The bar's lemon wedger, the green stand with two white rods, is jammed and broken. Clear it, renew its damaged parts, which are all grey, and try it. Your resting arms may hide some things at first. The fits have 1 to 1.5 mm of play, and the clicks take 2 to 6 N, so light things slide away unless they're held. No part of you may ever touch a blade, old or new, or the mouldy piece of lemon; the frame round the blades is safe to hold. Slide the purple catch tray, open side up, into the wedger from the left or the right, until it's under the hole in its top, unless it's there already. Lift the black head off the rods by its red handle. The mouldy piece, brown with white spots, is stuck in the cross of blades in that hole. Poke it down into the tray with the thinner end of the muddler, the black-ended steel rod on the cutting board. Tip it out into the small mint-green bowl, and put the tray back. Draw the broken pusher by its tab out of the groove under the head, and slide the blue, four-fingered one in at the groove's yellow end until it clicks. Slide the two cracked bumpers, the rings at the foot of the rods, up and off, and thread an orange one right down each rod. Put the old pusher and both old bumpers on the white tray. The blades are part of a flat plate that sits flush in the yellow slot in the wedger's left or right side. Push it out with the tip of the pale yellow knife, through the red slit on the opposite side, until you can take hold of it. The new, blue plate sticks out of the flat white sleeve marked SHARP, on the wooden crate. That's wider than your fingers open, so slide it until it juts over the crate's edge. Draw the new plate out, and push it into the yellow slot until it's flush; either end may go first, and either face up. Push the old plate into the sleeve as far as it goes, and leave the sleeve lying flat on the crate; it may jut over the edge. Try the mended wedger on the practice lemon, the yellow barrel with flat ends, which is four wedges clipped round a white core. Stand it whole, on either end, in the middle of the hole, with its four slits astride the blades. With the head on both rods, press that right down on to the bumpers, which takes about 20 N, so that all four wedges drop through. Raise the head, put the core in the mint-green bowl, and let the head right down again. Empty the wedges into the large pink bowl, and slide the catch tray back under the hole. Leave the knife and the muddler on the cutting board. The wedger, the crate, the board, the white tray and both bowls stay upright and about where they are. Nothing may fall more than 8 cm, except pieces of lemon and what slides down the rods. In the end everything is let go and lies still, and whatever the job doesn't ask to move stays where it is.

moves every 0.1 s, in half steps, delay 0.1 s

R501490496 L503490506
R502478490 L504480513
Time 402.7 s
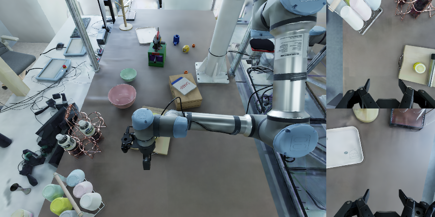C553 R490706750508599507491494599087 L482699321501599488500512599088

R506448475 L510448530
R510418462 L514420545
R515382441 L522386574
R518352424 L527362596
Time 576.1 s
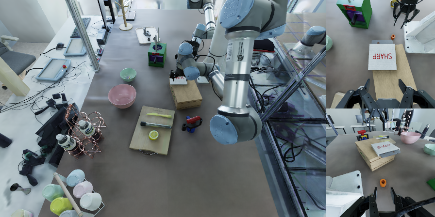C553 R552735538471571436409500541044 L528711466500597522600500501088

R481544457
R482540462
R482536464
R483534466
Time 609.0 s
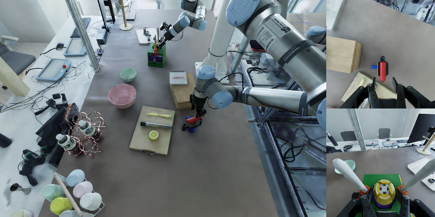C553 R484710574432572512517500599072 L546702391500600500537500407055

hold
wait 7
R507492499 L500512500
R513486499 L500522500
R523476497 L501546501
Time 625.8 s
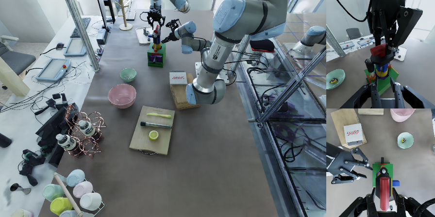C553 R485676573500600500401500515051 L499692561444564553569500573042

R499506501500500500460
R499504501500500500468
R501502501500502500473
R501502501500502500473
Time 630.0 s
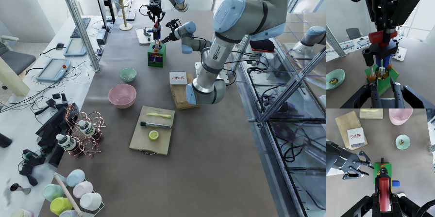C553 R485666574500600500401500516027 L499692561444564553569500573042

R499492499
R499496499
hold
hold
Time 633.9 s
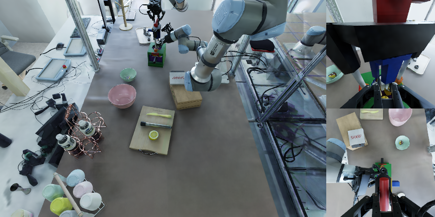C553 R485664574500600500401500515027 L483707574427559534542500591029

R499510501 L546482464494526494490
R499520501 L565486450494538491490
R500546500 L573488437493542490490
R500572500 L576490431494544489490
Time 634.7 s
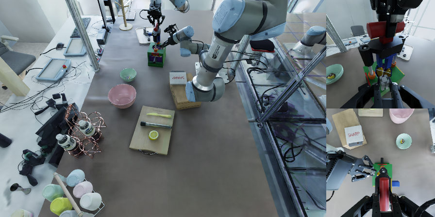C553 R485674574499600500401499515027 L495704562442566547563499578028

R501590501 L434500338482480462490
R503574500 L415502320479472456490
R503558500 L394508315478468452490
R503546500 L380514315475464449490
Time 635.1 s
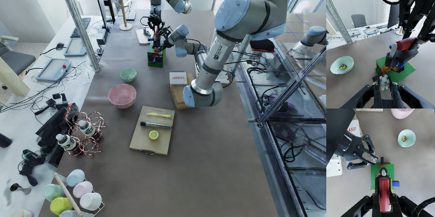C553 R485685574499600500401499515027 L488704545450577539558496581028

R503532500 L359524333475464446490
R503522500 L343534352475462446490
R501514501 L326548380475462446490
R501508501 L313556406476462447490
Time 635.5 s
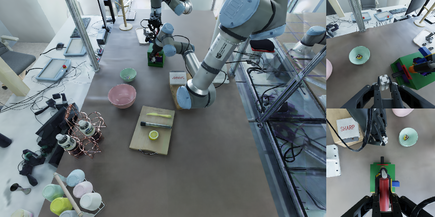C553 R485689574499600500401499515027 L472708525464590524544494589028

R501506501 L304564432476464450490
L300568450478466452490
L309566463479468456490
L321562472482470459490
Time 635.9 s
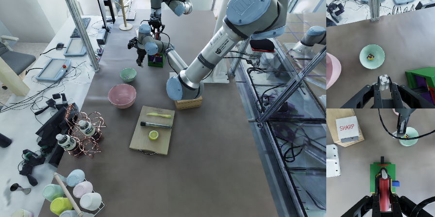C553 R485690574499600500401500515027 L450716516481598510529496595028

L350560479483476466490
L374558483488480473490
L412564488492486480490
L441572491496490487490
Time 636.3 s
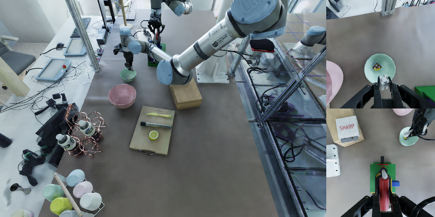C553 R485690574500600500401500515027 L431724513496600502519499598028

L466566494499494493490
L479556496
L489538497
L496524501
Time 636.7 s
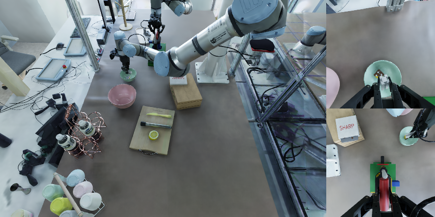C553 R485690574500600500401500516027 L425732512500600500516500599028

L500514503
L500506503
hold
hold
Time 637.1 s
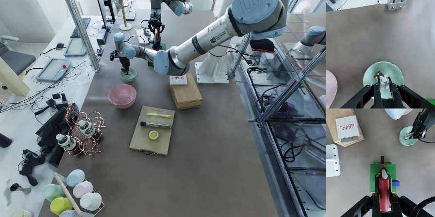C553 R485690574500600500401500516027 L425735512500600500515500599028

L501500501500500500516
L501500501500500500516
L501500501500500500516
L500498500500500500516
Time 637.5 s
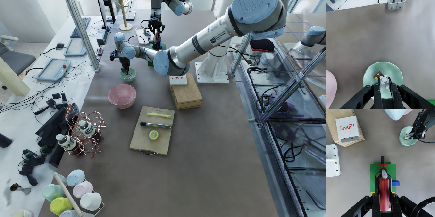C553 R485690574500600500401500516027 L425735512500600500515500599029

L500498500500500500514
hold
hold
hold
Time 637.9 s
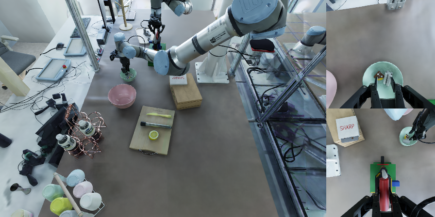C553 R485690574500600500401500515027 L425735512500600500515500599044

hold
R500500500500500500527
R500500500500500500527
R500500500500500500527
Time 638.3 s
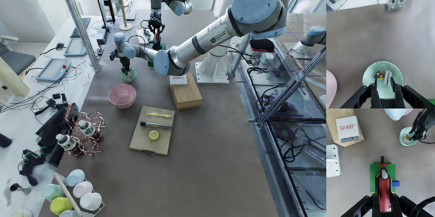C553 R485690574500600500401500515027 L425734512500600500515500599044

R500498500500500500527
R500498500500500500527
R501500501501500499512
hold
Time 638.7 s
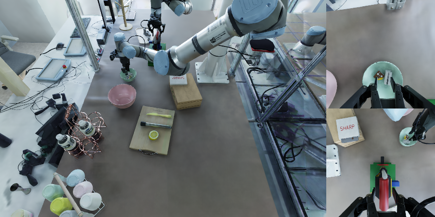C553 R485690573500600500401500515054 L425734512500600500515500599044

hold
hold
hold
hold
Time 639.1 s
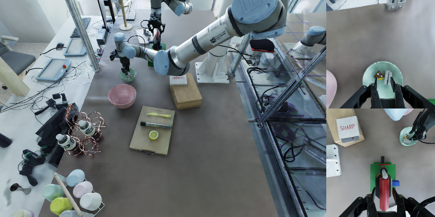C553 R485689574500600500401500515054 L425735512500600500515500599044

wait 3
R500488500 L500488500
R500476500 L500474500
R500442503 L501444501
R501410504 L503418503500504500500
R507396521 L508416511504512501500
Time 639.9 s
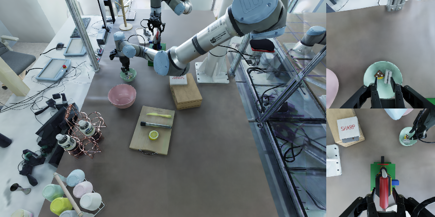C553 R485687574500600501401500515054 L425732512500600500515500599044

R515392538 L515422519507520501500
R529412578 L531450537516538504500
R543430612 L545476551520552506500
R557450649 L567496568530572510500
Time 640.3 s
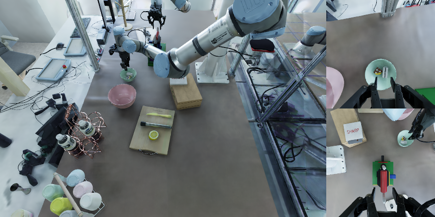C553 R486675578500600501401500515054 L427723514499600503523497597044

R566464676 L590510586537590514500
R571472686 L614516593541604519500
R573476689 L629512597545612523500
R566480670 L643504595546616527500
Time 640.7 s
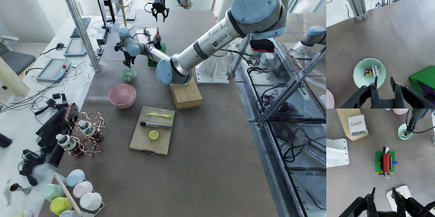C553 R493670598500600501401500515054 L435723523498598518555487583044

R558482650 L655496589548616529500
R546486615 L662486579549614533500
R535490587 L666480572549612536500
R522494554 L659474559546602536500
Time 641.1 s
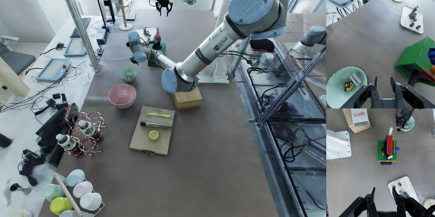C553 R500668616500600501401500515054 L452723533500593537588482544044

R514496531 L652470549542592534500
R508498517 L633470535538578530500
R504498507 L614472528532564527500
R503498503 L589476519525548520500
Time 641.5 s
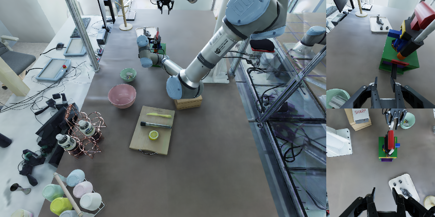C553 R502667621500600501401500515054 L470720539505585553600492504044

L568482515518536516500
L545488509511522509500
L530492507507514504500
L518496504504508501500
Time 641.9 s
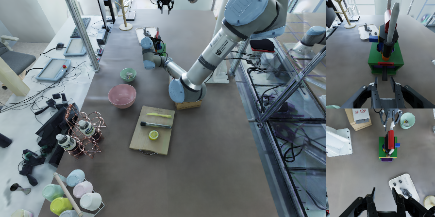C553 R503667621500600500401500515054 L478718541508581559599499488044

L513498504
L510500504
L507500504
L507500504
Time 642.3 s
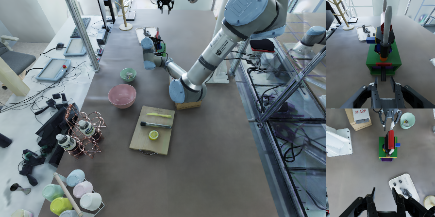C553 R503667621500600500401500515054 L479717541509580559599500485044

L504500504
hold
hold
hold
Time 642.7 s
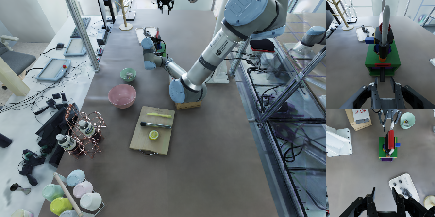C553 R503667621500600500401500515054 L480718541510580560599500485044

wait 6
L499508504
L500516511
L501534524
L505550540
L507562550
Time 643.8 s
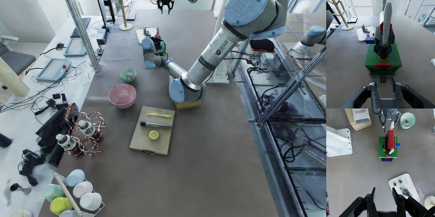C553 R503667621500600500401500515054 L480719543509580560599500485044

L508570557
L509572558
L509572558
L509562550
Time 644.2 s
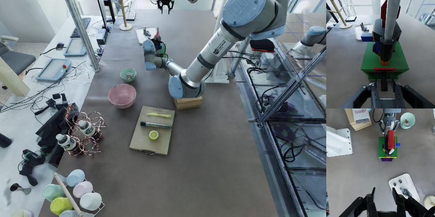C553 R503667621500600500401500515054 L480727549509580560599500485044

L507552541
L507540533
L505532526
L506522517
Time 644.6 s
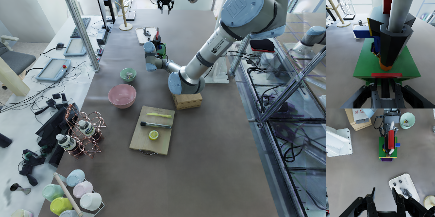C553 R503667621500600500401500515054 L481733554509580560599500485044

L504516510
L503510506500502500460
L503506503500502500460
L503502503500502500460
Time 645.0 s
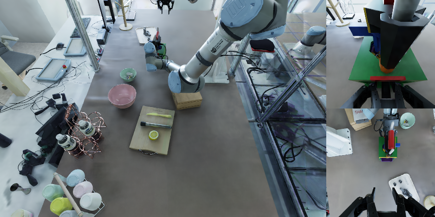C553 R503667621500600500401500515054 L481735556509580559599500485044

hold
L503500500500502500468
L503500500500500500477
L501500499500500500477
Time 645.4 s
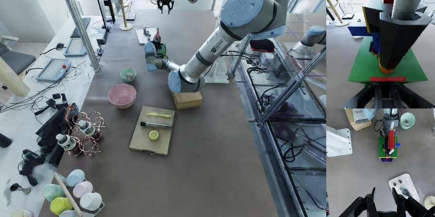C553 R503667621500600500401500515054 L481735556510580559599500484023

L501500499500500500477
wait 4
L496500487
L495500477
L489500452
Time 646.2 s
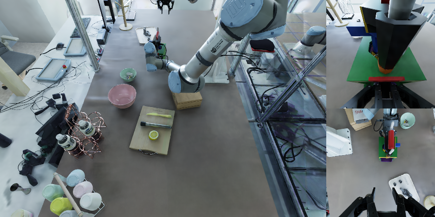C553 R503667621500600500401500515054 L482735556510580559599500484023

L485498428
L480498397
L476496373
L473494356
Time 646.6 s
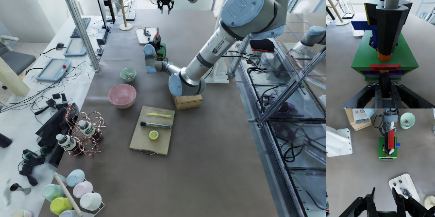C553 R503667621500600500401500515054 L481735548510580559599500484023

L472494346
L472492343
L472492340
L472490340500498500490
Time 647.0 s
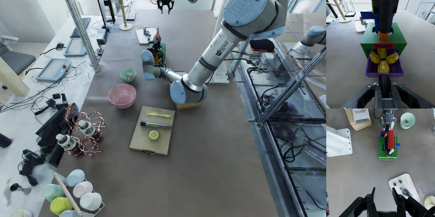C553 R503667621500600500401500515054 L478735530510580559599500484023

L472488340
L475476340500488500490
L479464341501480501490
L486442340501466501490
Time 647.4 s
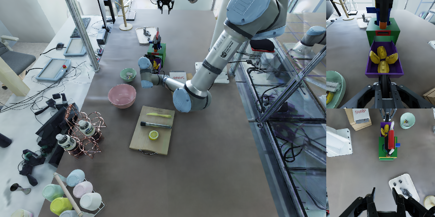C553 R503667621500600500401500515054 L475734511509580559599499486023

L490424339501454501490
L493410336501444501490
L496400336500438500490
L499406330500430500490
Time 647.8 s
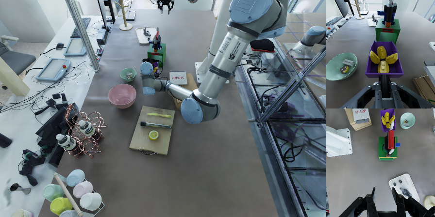C553 R503667621500600500401500515054 L474727492499580560600500503023

L500412326500426500490
L503432318500418500490
L504450313501410501490
L505468308501406501490
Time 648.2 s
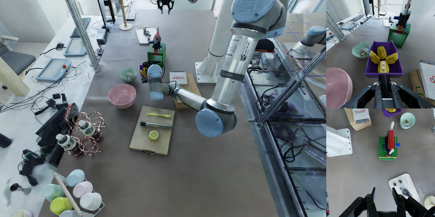C553 R503667621500600500401500515054 L474717471481580557595499532023

L507480305501402501490
L512488312501404501490
L511492318500406500490
L508492337499416499490
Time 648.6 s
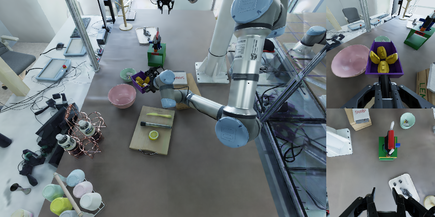C553 R503667621500600500401500515054 L475714448460580545574500567023

L505490357496426496490
L500480391490442484490
L495472418485454473490
L485456450478470457490
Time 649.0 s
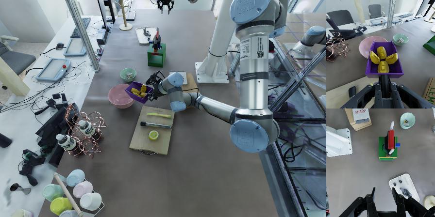C553 R503667621500600500401500515054 L476713430451582529550500587023

L478444474472482443490
L470432495468490433490
L465422507467494426490
L456416515465496422490
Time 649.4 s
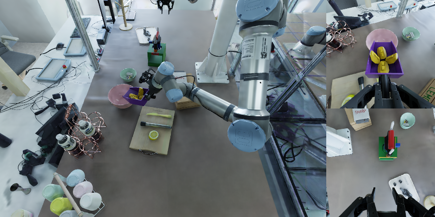C553 R503667621500600500401500515054 L474708426467593514541501591023

L449410522467498421490
L442408526467498418490
L438404531467498418490
L429404536467498418490
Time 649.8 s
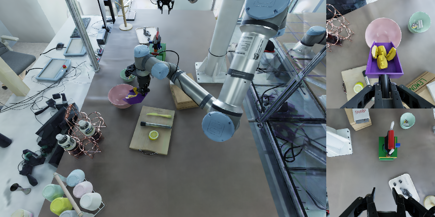C553 R503667621500600500401500515054 L468700427500600498541502591023

L423404542467498418490
L416408546468498419490
L412412547468498422490
L418424545471498430490
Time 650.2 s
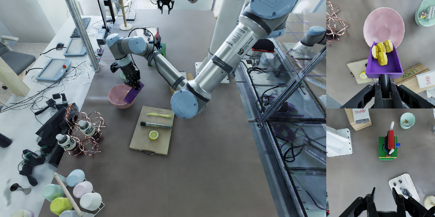C553 R503667621500600500401500515054 L458690431533593484541501591023

L423434542475498438490
L440448533481498452490
L455460525485498465490
L470472515490498476490
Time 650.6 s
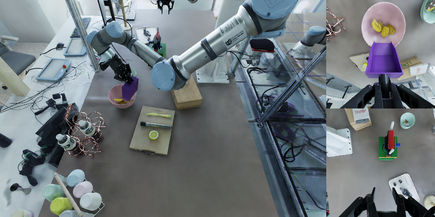C553 R503667621500600500401500515054 L449683436556579475541500591023

L482482507494500486490
L489488503496500493490
L494492500
L494494500
